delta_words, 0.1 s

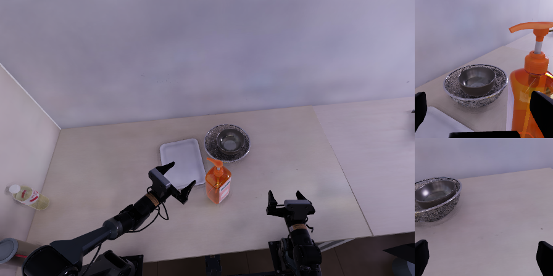R 261 828 306, -5 29 95, 99 12 2, 101. L -109 762 360, 65 15 75, 75 4 -66, 101. Camera 999, -2 83 56, 100 3 0

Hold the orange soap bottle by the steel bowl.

L right 52 down 6 near 8 cw 9 tipright 3
